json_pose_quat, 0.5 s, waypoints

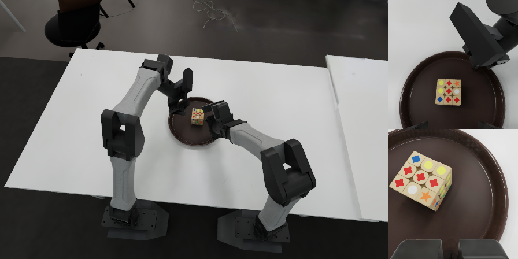R 378 -56 17, 50 26 -83, 45 -89 -1, 0. L 443 86 124, 2 -69 -72, -100 -4 0, 74. Camera -22 20 820, 46 2 -89, 8 -100 2
{"right": {"position": [0.378, -0.056, 0.017], "rotation": [0.072, -0.929, -0.221, -0.286], "gripper": 0.000}, "left": {"position": [0.443, 0.086, 0.124], "rotation": [0.261, 0.668, -0.643, 0.268], "gripper": 0.074}}

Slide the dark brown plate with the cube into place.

{"right": {"position": [0.347, -0.098, 0.035], "rotation": [0.066, -0.935, -0.225, -0.264]}, "left": {"rotation": [0.259, 0.671, -0.641, 0.266]}}
